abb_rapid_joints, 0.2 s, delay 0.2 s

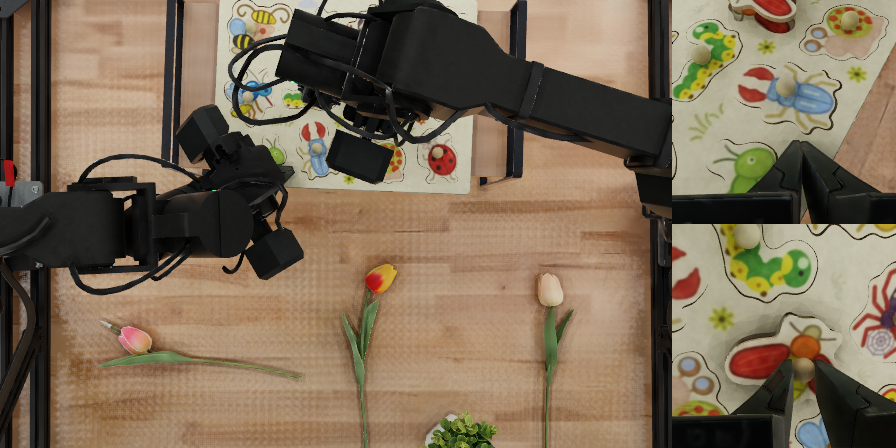R joints -15 129 130 -85 8 3, 158 -32 180, 18 7 -98, 92 -36 14, 11. L joints 2 85 55 -19 -19 -22, 69 73 164, 35 -61 -71, -86 -51 1, 0. Camera 3 5 871, 1 1 -100, 0 -100 -1
T_ROB_R: MoveAbsJ [-15.4,128.7,130.2,-85.0,8.5,2.8], vmax, fine, tool0;
T_ROB_R: g_MoveTo 11.2;
T_ROB_L: MoveAbsJ [1.6,85.0,54.8,-19.3,-19.2,-21.7], vmax, fine, tool0;
T_ROB_L: g_MoveTo 0.0;

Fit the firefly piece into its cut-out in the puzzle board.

T_ROB_R: MoveAbsJ [-15.5,128.6,129.5,-84.6,8.5,3.4], vmax, fine, tool0;
T_ROB_R: g_MoveTo 0.0;
